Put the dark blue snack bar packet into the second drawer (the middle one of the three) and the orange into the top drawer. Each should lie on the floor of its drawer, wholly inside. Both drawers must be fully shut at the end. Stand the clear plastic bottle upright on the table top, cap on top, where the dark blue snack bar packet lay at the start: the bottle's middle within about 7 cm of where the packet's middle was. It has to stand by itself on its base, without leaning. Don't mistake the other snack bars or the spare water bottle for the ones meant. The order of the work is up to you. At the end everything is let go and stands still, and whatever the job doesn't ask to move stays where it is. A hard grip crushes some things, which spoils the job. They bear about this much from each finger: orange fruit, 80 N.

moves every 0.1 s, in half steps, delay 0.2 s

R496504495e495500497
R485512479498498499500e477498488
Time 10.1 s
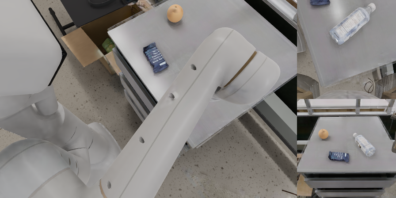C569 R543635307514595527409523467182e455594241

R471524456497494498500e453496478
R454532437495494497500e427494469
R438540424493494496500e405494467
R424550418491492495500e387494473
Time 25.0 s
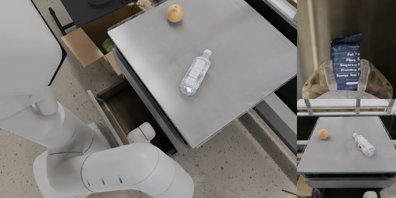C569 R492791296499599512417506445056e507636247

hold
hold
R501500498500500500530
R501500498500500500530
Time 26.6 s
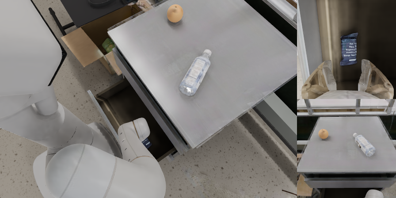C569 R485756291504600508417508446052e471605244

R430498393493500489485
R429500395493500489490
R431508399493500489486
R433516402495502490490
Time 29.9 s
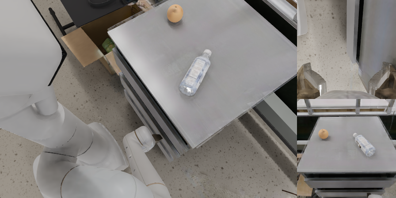C569 R504778285522598504419520444137e493632230

R507496507
R507496507
R507496507
R507496507
R507496507
R507496507
R507496507
R507496507
R507496507
R492476490499500506512
R476454474497500512512
R469436455495500511520
R464430447494500513514
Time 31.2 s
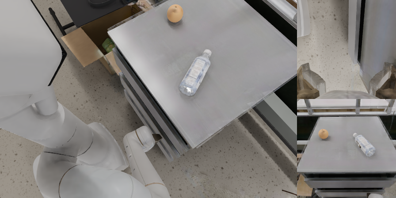C569 R501775284516599504419515444148e487626230

R472408454496502507518
R481390462499502502511
R493372477502500492509
R506364487505502484500
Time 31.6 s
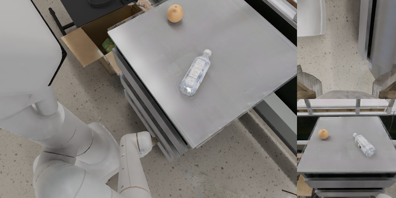C569 R493758276507600502418507443170e464608231

R509360494505502480500
R509358496507502481500
R509358496506502483505
R508360495506504483505
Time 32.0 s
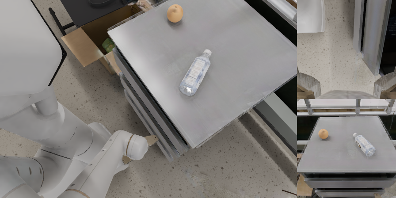C569 R492732275516599507420517443174e429594236

R527384510505504484505
R547408519503504488500
R558456536501502494500
R564490542
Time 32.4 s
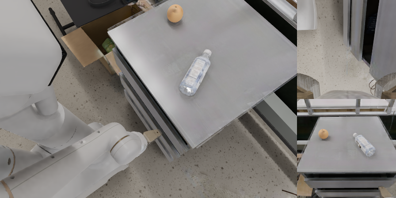C569 R497708277525596510421527445180e407591242

R550520540
R538534533
R529540522
R525540520
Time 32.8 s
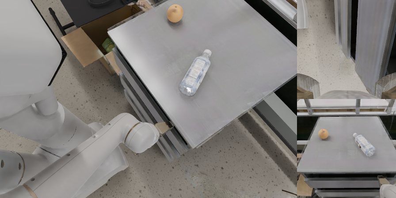C569 R508709284527596510421528446180e419592238

R523538519
R523538519
R513524513
R503510507
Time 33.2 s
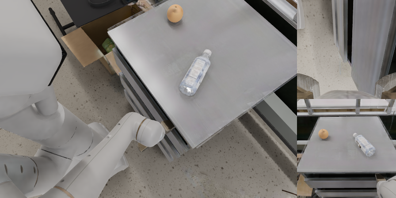C569 R514716287527596510421528445180e431594235

hold
hold
R487502490
R472504480
R456504468
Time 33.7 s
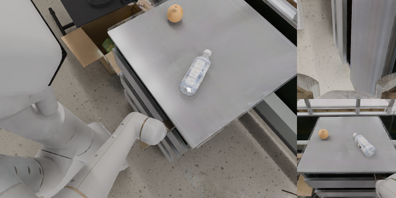C569 R513718288526596511421528445180e433595235

R449504461
R434502447498500503486
R424498441497500505486
R412492434495504511469
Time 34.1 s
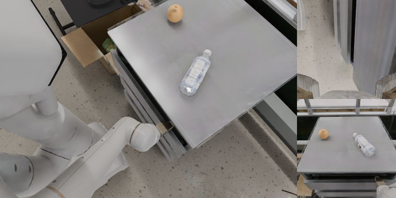C569 R505717283527595513422529444178e421593238

R402486430495504516476
R398482425495504520464
R398482425496504521475
R413488435496504514478
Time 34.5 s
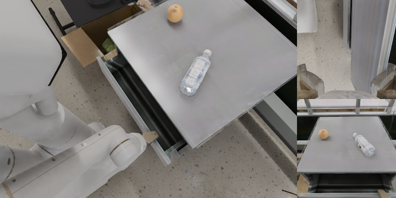C569 R491713274521597513421524444147e403591245

R428496442496504507490
R462498467498504503495
R485500486
hold
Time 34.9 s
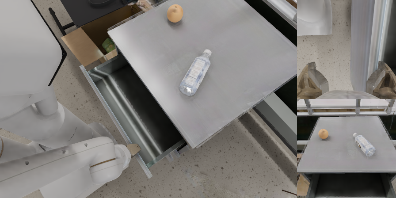C569 R475711263512599511418516445121e388590254

hold
hold
hold
R505472503
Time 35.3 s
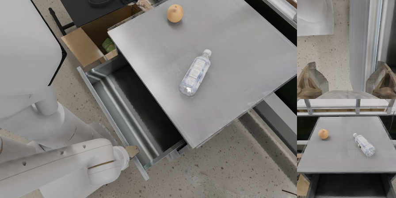C569 R475711263512599511418516445121e386590255

R514442508
R526418518
R528412527504500500500
R536410553514504508500
R544412574519508514500
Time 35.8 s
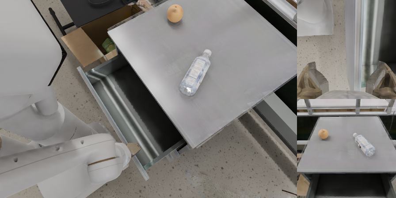C569 R478697266511599512417515446121e386590255

R549414589524510517500
R548418593528510520500
R548422598528508520500
R549428600526508518500
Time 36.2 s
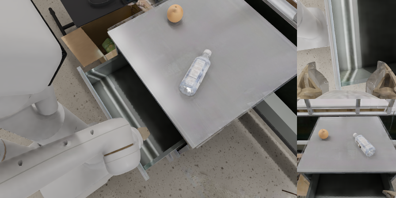C569 R487679282501596527411513455121e396591247

R548438609523506516500
R546446615519504514500
R546458620514502511500
R544468623511502509500
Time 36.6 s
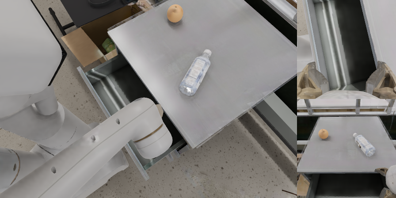C569 R496665303492590542407509464121e416592238

R541478628509502505500
R541484631505500503500
R539488632505500503500
R538490634505500503500
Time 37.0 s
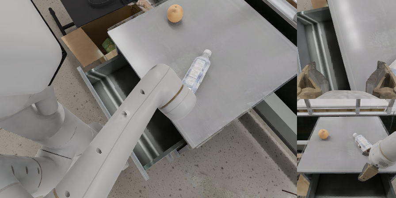C569 R506660327490588547405506469121e440596236

R539492632
R538492634505500503500
R536492632
R539492632503500502500
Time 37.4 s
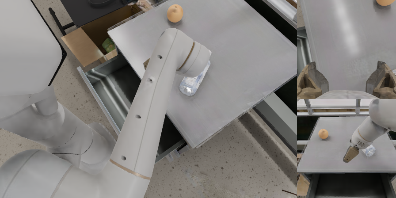C569 R513658350490587549404506471121e462600242

R537492631502502504500
R535494630502502504500
R533496619503500502500
R527496608503500502500
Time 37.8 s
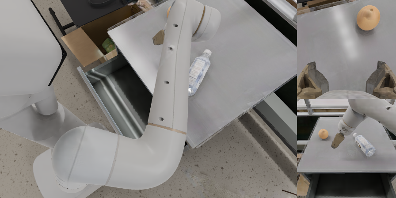C569 R523655378491585551403505474121e484606260

R524498590
R522498582501500503500
R513500548
R502504520e504498517
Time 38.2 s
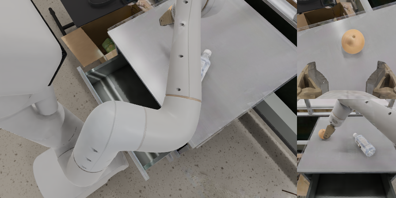C569 R529653396490584553403504475121e494610274

hold
hold
R498498503
hold
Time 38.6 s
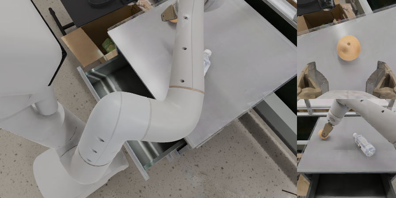C569 R529654399489584553403503475121e496611279

hold
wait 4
R497514528483506494500
R495526558466510486500
R484542572468504487500
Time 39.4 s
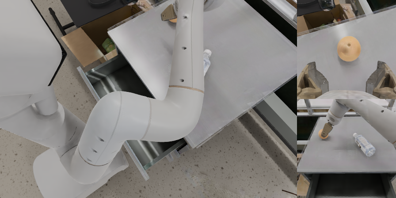C569 R530655399493587549403504478121e497611284

R486554562475502491500
R497560536486504496483
R496560521496500500483
R502536504498500499460e498496503
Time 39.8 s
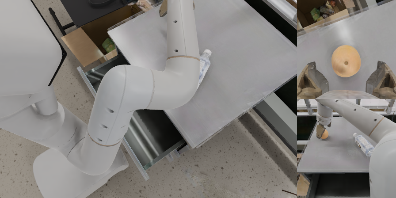C569 R528664411500594533402507480114e498613299

R503514499498502499460e493490500
R501498498500500500460
R498500499500500500460
R501502498500500500460
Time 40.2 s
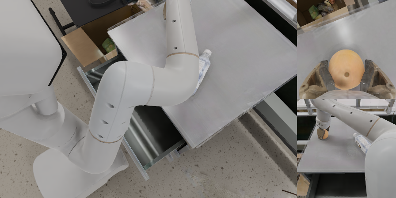C569 R528668412500595532402507480065e498613301

R501502498500500500460
R499472497501500498460
R496442495499500497460
R489416495502500492460
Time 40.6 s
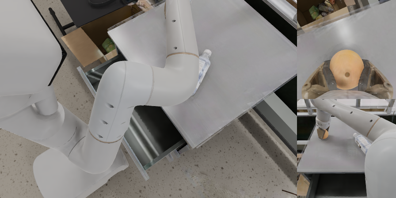C569 R528668411500595532402507480059e497612301

R483414494506500490490e465462488
R487444494504500493490e472470488
R494474499
R497494501
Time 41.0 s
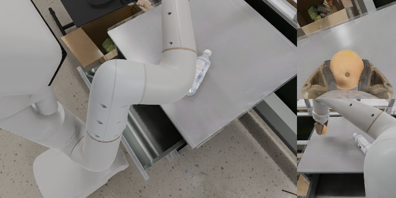C569 R526655410505594533403512480059e494609300

hold
hold
hold
R485500472
R472502443498502499490
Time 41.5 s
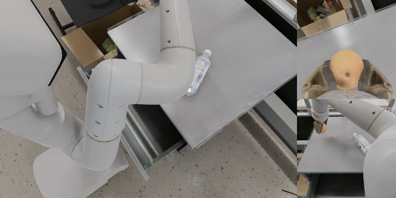C569 R526653410505594534403512480059e492606297

R466500414
R460498405499504497490
R453500386498504496490
R446500378498504496490
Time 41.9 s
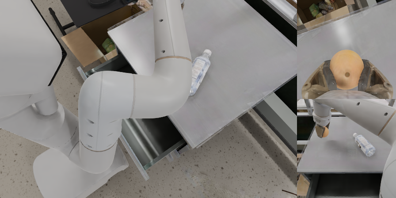C569 R518655396506595532403512481059e486602284

R446498370498504496490
R446498370498504496490
R446500370498506496490
R446500370496506495490
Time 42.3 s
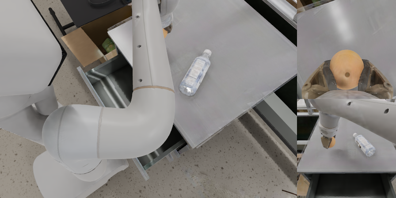C569 R507656371507595529403513482059e471596263

R446500370496504495490
R445502372498504496490
R447514373498506496490
R448526374495506497490
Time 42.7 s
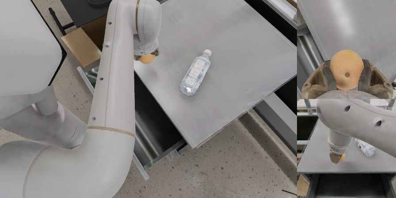C569 R495658346509596526402514483059e448592244

R460554386492506498490
R471578398494506499490
R483606421492504502490
R495620440492504502490
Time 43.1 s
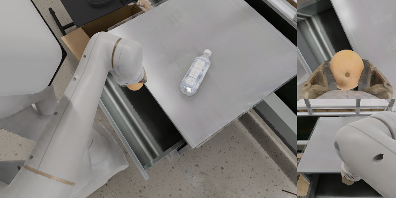C569 R486669324510597522402513485059e426592234

R499630460491502504490
R503634464490502505490
R506638468490502508490e559490534
R504640470490500508490e576492540
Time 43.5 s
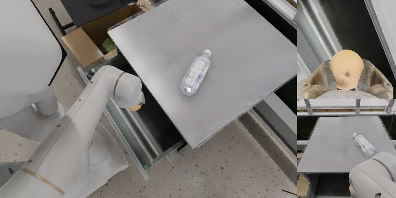C569 R486693314509598517402511487059e424592235

R502624473491502506490
R497606482494500506490
R497582493
R496566495
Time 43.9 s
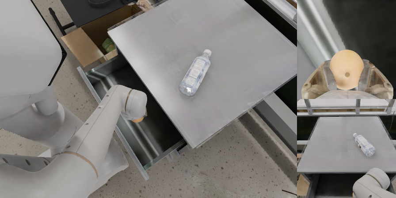C569 R487717310506599512401508487059e437591241

R497536498
R497514498
hold
hold
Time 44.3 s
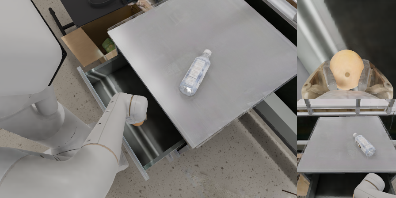C569 R487725309505599512401506486059e445592244

R500502500500500500537
R500500500500500500537
R500500500500500500531
R498500499500500500512
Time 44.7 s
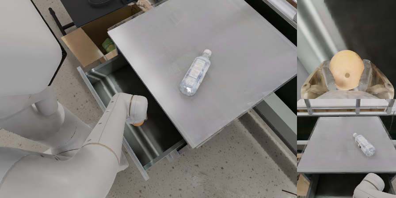C569 R487726309505599512401506486073e445592244

R498468499
R500438500
R504412500
R503402499
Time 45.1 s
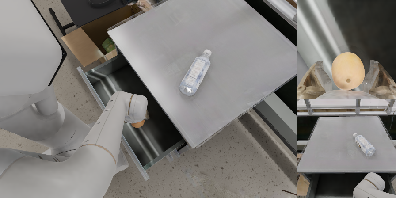C569 R486720309504599511401506485095e440592242

R495386492501494498476
R488376485500486500476
R478398451500486500467
R468426419500486500479
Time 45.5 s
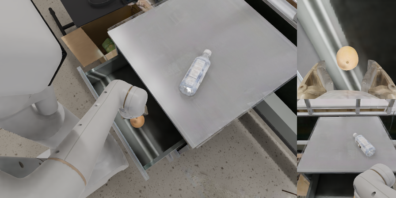C569 R484699308502599511402504479073e424592237

R462462390500490500479
R461486380500492500489
R459496372499494502485e377522497
R458496373499494502490e383524503
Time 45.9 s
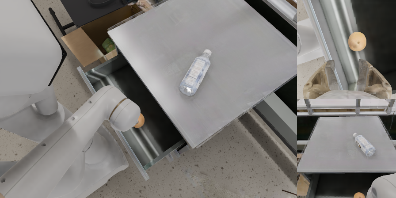C569 R477690288500599511405503468044e402595232

R459504376500496500485
R460512382500494500490
R475540426500498500493
R493564470
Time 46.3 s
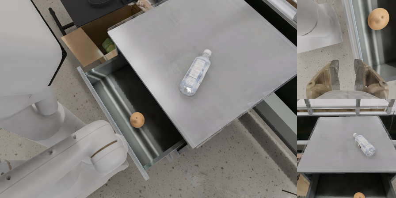C569 R469691264498599510408502461026e385599231

R502574497
R503574502
R501544503
R498514499e514492508
